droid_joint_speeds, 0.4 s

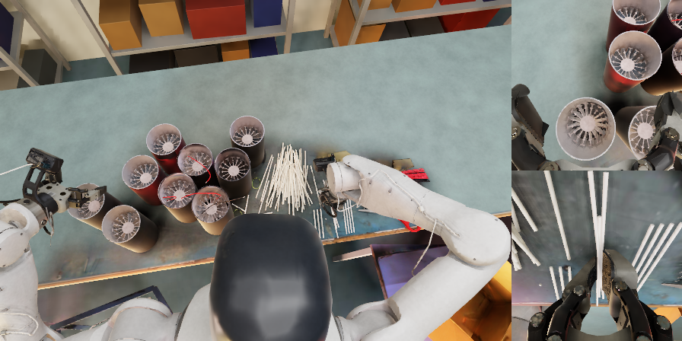R joints -137 48 130 -107 40 35 55, 380 -228 11, 0 0 -100, 19 -98 0, 5. L joints 113 -30 -161 -116 -7 -18 -79, 358 454 267, 75 -30 -59, -36 -93 2, 120. Camera 71 0 1077, 36 2 -93, 2 -100 -1

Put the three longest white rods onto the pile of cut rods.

[0.06, 0.00, 0.02, 0.00, 0.01, 0.00, 0.08, 1.00, 0.00, 0.00, 0.00, 0.00, 0.00, 0.00, 0.00, 0.00]
